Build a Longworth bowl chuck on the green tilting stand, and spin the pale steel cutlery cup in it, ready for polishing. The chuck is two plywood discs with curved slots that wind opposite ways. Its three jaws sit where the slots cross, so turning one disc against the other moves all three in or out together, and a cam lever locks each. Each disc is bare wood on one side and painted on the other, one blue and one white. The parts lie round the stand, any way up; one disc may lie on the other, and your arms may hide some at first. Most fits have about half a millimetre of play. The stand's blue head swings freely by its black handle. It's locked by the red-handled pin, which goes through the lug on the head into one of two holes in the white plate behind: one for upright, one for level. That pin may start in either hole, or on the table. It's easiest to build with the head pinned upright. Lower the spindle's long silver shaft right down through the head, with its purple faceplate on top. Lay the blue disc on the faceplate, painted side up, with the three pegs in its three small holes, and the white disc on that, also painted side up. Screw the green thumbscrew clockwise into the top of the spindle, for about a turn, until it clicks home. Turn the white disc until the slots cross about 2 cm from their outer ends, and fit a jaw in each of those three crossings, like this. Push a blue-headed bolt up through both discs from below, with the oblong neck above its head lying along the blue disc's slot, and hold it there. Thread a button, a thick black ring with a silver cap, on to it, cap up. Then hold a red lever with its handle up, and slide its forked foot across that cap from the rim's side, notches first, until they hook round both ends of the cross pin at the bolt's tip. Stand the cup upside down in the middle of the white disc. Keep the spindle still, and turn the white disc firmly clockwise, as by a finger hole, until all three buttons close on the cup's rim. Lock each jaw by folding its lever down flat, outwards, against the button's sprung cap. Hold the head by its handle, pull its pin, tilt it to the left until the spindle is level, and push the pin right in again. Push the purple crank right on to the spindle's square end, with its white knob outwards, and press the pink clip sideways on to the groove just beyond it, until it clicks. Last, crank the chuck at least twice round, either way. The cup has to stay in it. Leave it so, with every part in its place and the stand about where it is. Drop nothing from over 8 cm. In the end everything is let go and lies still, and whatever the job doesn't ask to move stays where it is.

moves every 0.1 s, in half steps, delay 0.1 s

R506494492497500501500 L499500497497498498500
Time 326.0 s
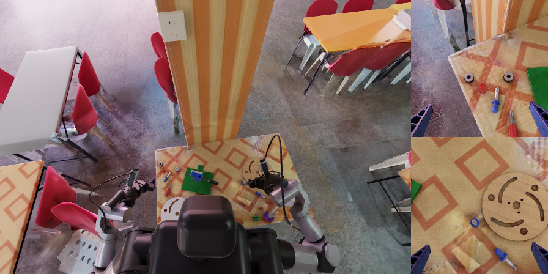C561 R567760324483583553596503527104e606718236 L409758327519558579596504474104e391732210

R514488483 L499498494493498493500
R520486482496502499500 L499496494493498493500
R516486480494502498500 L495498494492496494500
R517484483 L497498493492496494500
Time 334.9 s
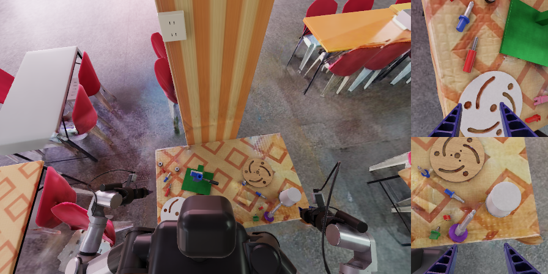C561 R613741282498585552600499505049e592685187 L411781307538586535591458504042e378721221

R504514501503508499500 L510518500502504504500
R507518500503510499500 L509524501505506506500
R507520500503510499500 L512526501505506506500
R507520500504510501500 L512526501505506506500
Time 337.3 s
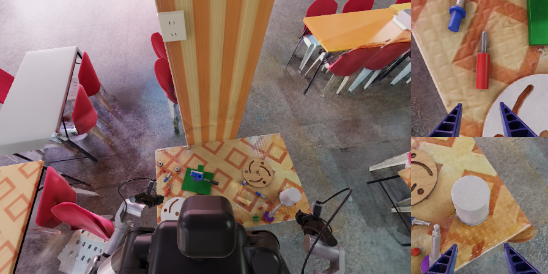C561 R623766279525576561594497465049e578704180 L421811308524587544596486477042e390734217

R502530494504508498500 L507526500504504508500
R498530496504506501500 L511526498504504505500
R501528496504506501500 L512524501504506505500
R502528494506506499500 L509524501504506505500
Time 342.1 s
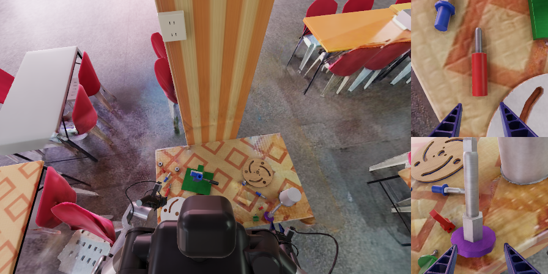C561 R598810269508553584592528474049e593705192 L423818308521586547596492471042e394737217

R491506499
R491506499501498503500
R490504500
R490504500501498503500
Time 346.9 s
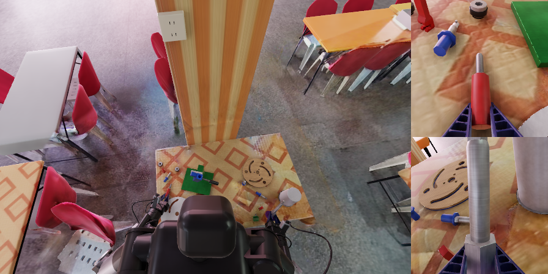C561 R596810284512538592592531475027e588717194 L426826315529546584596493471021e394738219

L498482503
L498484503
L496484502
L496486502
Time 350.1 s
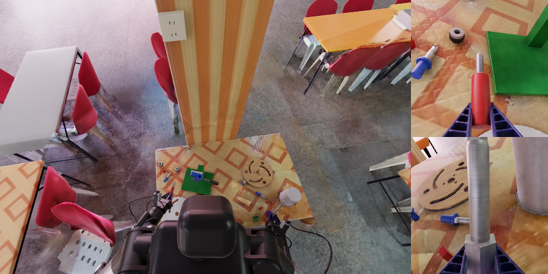C561 R596809284512538592592531475027e588717194 L440808313536546581592471475021e395734208

L569448495490496469490
L566448497491496467490
L563450497491496467490
L559454495492498470490
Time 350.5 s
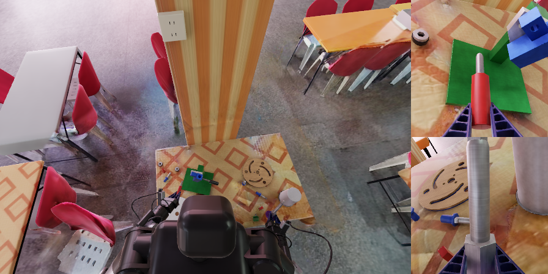C561 R596809284512538592592531475027e588717194 L454798312544543579583448481021e399735204

L553456498493498471490
L546466497494500474490
L541472497494500477490
L527480504497500483490
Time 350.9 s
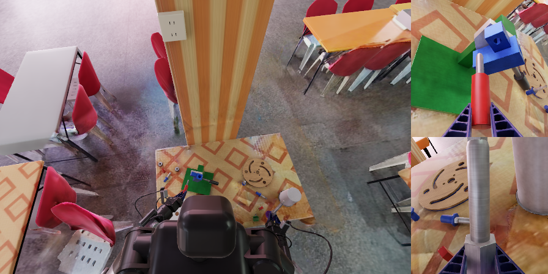C561 R596809284512538592592531475027e588717194 L463791312551537577572432485021e399735204

L519488508500500490490
L512496508499500494490
L511500505
L510498507498500496490
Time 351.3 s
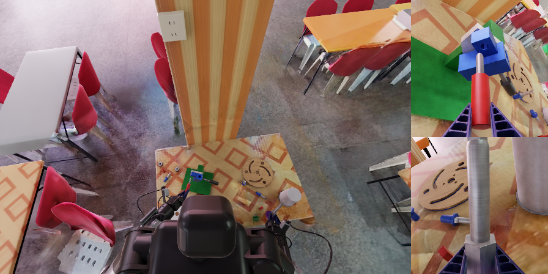C561 R596809284512538592592531475027e588717194 L467789314553535577568428485021e399736207

L507496507499500494490e495504511
L505498506e492502512
L508502503498500496490
L506500502
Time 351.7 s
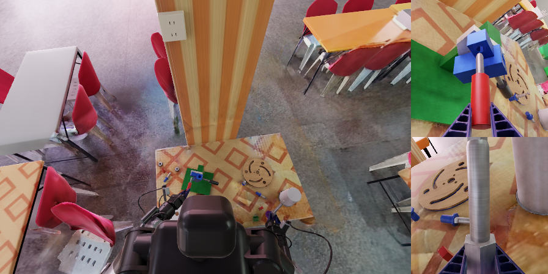C561 R596809284512538592592531475027e588717194 L468788315554534577566426486021e397737209

hold
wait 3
L500502500497500486490
L501502503495500475490
L500510500494504474490
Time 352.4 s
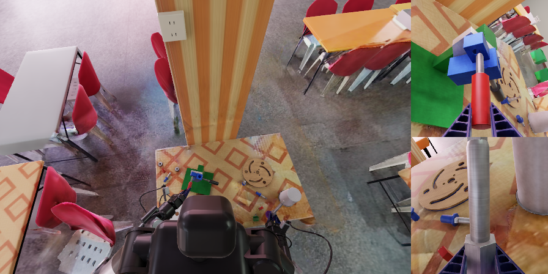C561 R596809284512538592592531475027e588717194 L468787316558528577555417489020e389733221

L506508499495504472490
L506508499495504475490
L504506501494502474490
L499504502497500486490
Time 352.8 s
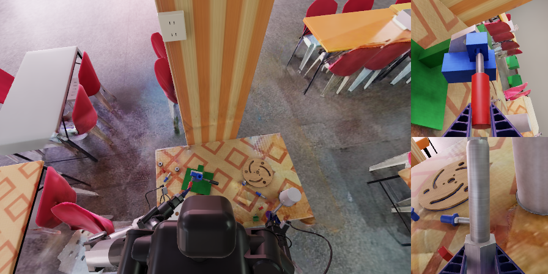C561 R596809284512538592592531475027e588717194 L469788316563519575537407492020e381729236

L497506501
hold
hold
hold
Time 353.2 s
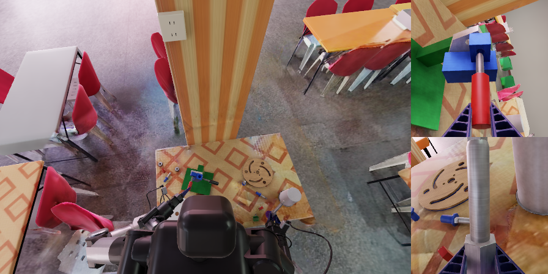C561 R596809284512538592592531475027e588717194 L468788316563518575537407492020e381729239

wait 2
L502498501
L502498504
L502500508
L502498511
L500500510
L500500500
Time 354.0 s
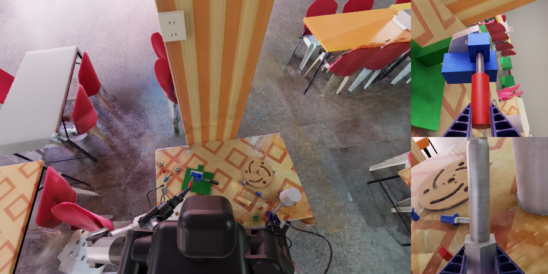C561 R596809284512538592592531475027e588717194 L469789317563519575537408492020e381729239

L500500500
hold
hold
hold
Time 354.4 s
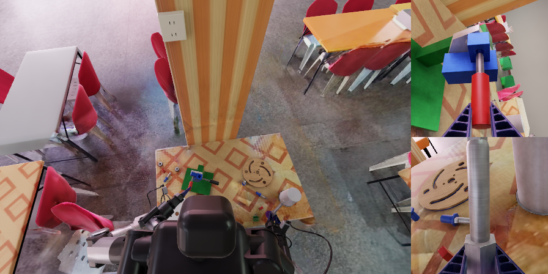C561 R596809284512538592592531475027e588717194 L469789317563519575537407492020e382730239

hold
L497500501
L494498501
L494498501
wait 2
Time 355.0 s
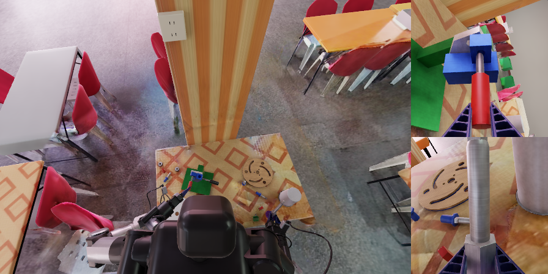C561 R596809284512538592592531475027e588717194 L468789317563518575537407492020e381729239

hold
L497498501
L497496501
L500496500
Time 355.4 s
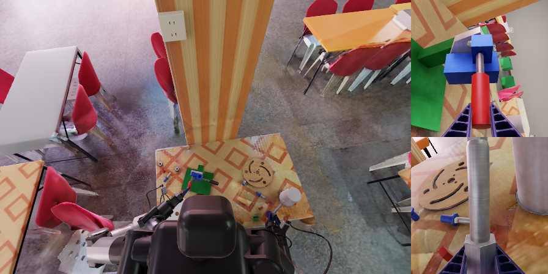C561 R596809284512538592592531475027e588717194 L468789317563519575537408492020e381729239

hold
L501498503
hold
L502500504
L502500504
L501500506
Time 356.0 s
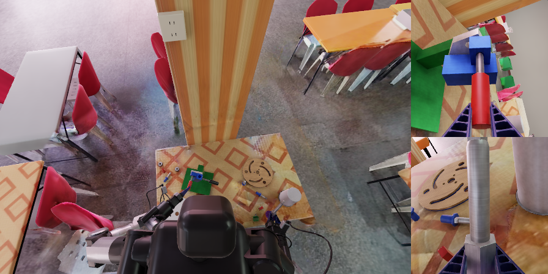C561 R596809284512538592592531475027e588717194 L468788318563518575537407491020e381729239

L501500506
L501500506
L502500508
L503500509
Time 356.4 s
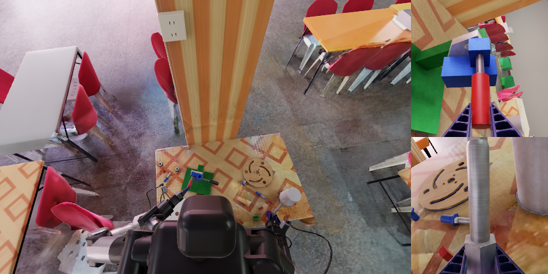C561 R596809284512538592592531475027e588717194 L468788319563518575537408491020e381729240

L503500509
L502502508
L502500508
L502500508
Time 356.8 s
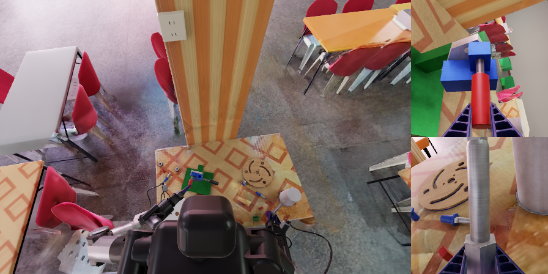C561 R596809284512538592592531475027e588717194 L469788320563518575537407491020e382730241

L500500510
L501500506
L501500503
hold
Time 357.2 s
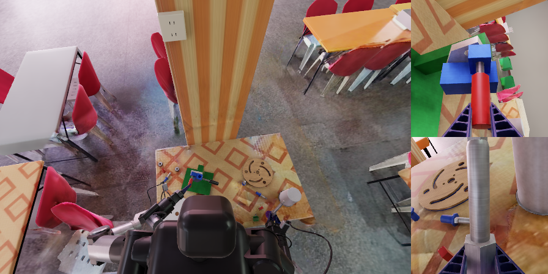C561 R596809284512538592592531475027e588717194 L469788321563518575537407492020e382730241

hold
L499506502
L496512502
L497510501
L497510501
L497510501
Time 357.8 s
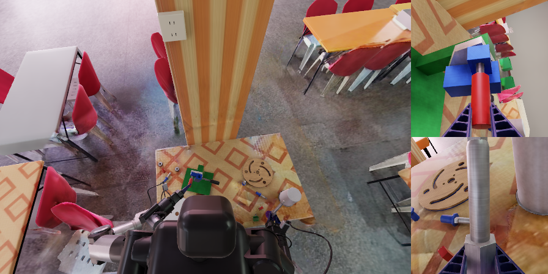C561 R596809284512538592592531475027e588717194 L469790322563518575537407491020e383731242

L497510501
L498512499
L498512499
L498512499
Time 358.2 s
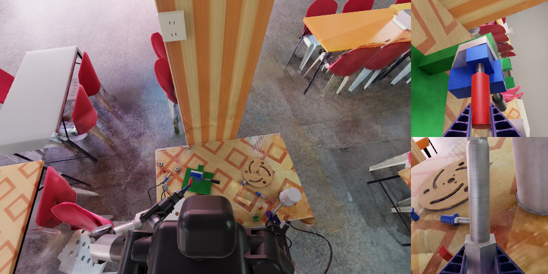C561 R596809284512538592592531475027e588717194 L468791322563518575537407491020e383731243

L498508499
L498504499
L498504499
L499504497
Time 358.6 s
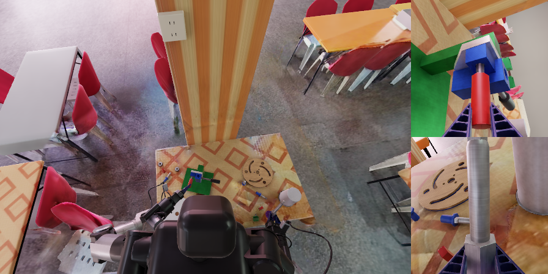C561 R596809284512538592592531475027e588717194 L468792322563518575537407491020e383732243

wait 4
L499502502
L499502504
L500502507
L500500510
L500500500
L500500500
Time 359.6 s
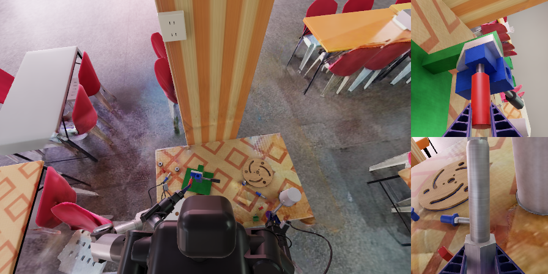C561 R596809284512538592592531475027e588717194 L468793322563519575537408492020e384732243

hold
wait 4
L498500499
hold
hold
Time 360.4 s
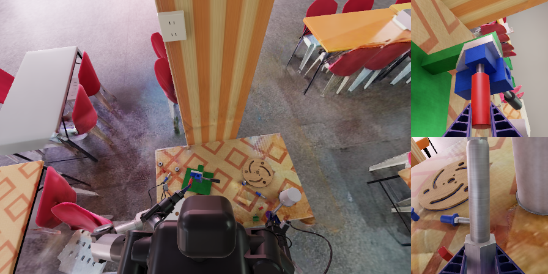C561 R596809284512538592592531475027e588717194 L468793322563518575537407491020e384732243

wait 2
L500496500
L500494500
L500496500
hold
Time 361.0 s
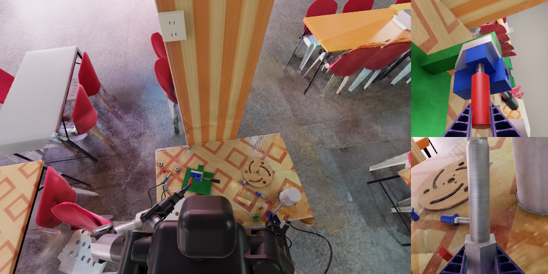C561 R596809284512538592592531475027e588717194 L468792322563518575537407491020e384732243

hold
hold
L500496500
L500496500
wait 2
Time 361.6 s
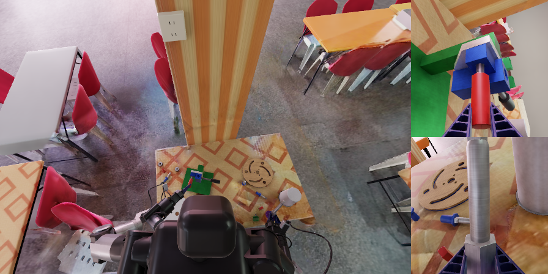C561 R596809284512538592592531475027e588717194 L468792322563518575537407492020e383732243

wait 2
L501498503
L501500506
L502500508
L502498511
L500500500
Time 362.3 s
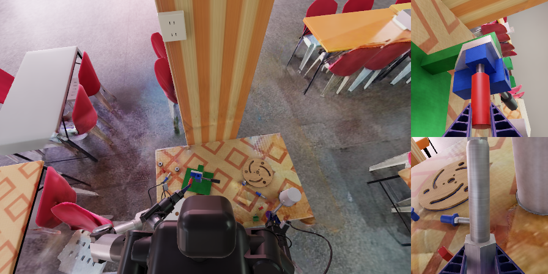C561 R596809284512538592592531475027e588717194 L468792322563519575538408492020e383732243

L500500500
hold
hold
hold
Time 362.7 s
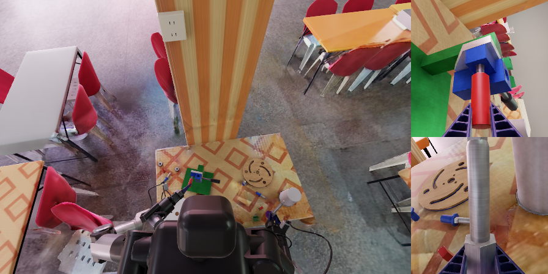C561 R596809284512538592592531475027e588717194 L468792323563518575537407492020e384732243

hold
hold
hold
L498500499
L499500497
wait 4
L499498497
L499496497
hold
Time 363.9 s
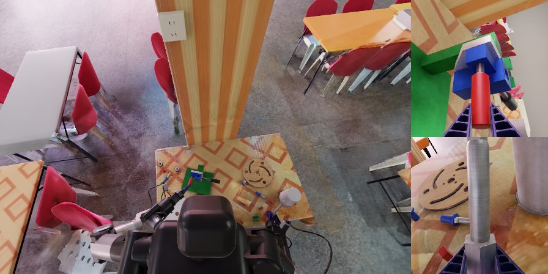C561 R596809284512538592592531475027e588717194 L468792322563518575537407492020e383732243

hold
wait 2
L501498503
L501496503
hold
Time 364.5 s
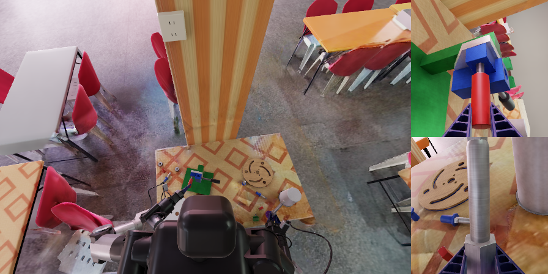C561 R596809284512538592592531475027e588717194 L468792322563518575537407492020e383731243

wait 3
L501500503
L501500506
L502500508
L503500509
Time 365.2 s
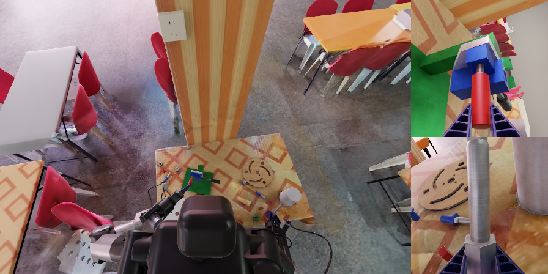C561 R596809284512538592592531475027e588717194 L468792323563519575537408492020e383731243

L500500500
L500500500
hold
hold
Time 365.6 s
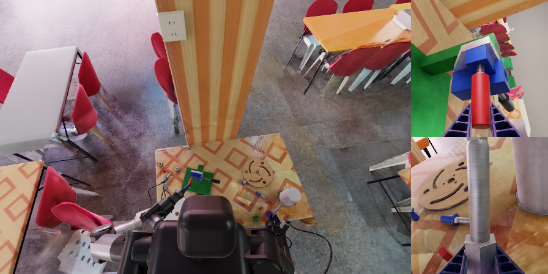C561 R596809284512538592592531475027e588717194 L468792323563519575537408492020e383732243

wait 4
L499500497
L499500494
L501500496
hold
hold
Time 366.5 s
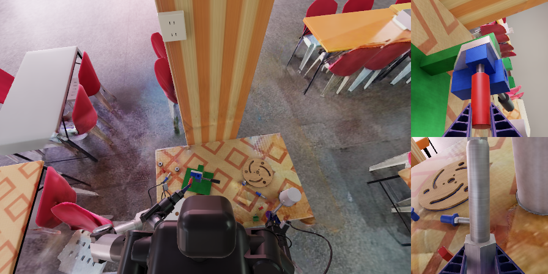C561 R596809284512538592592531475027e588717194 L468792322563518575537407491020e383732243

hold
L499502497
L498504499
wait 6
L501500503
L501500506
L502500508
